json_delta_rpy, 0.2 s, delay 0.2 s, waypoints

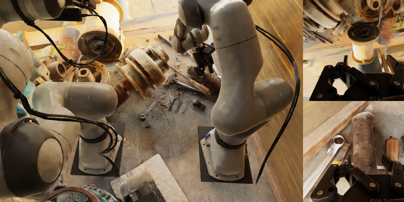R 428 -258 66, -45 -45 -77, -78 62 10, 71. L 350 313 541, 48 0 -88, 1 100 1, 88. Camera -318 0 1049, 50 5 -86, 5 -100 -3

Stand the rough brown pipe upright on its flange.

{"right": {"position": {"x": -4.5, "y": -0.9, "z": -37.1}, "rotation": {"roll": 1.2, "pitch": 0.8, "yaw": -0.5}, "grip": 0.82}}
